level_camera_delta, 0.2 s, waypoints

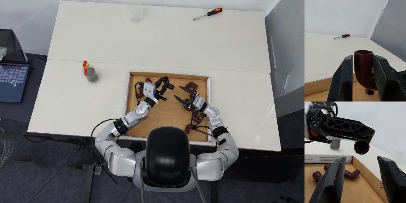R 130 867 333, -86 -19 48, 51 -26 82, 37. L 69 839 375, 58 -6 81, 77 -29 -57, 22. Camera 1003, 2 95 32, 100 -2 0

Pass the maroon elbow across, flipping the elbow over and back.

R499501499500500500501 L501498497500501498487
